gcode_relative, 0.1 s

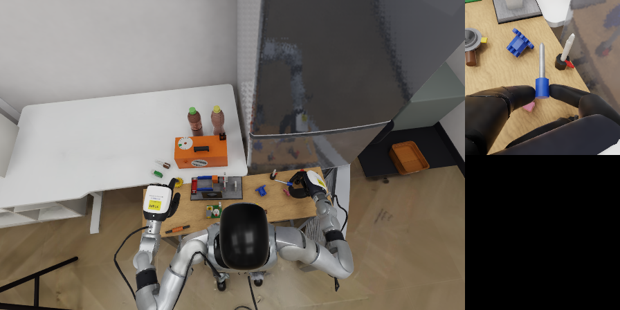R 281 -238 76, 27 70 -66, 95 -32 5, 16, tips -19 105 185, -18 135 192, -18 101 111, -38 101 107, -57 105 101. L 224 233 219, 64 -37 -67, 72 -2 69, 41, tips 10 94 193, 12 150 197, 12 102 112, 31 108 109, 50 113 101. Camera -112 24 1120, 46 -1 -89, -3 -100 -1

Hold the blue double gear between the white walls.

T1 G91 G1 X10.4 Y9.1 Z5.9 A-0.5 B-0.4 C2.8 S0.0
T2 G91 G1 X1.4 Y-15.6 Z-4.0 A1.5 B0.7 C-2.4 S48.9
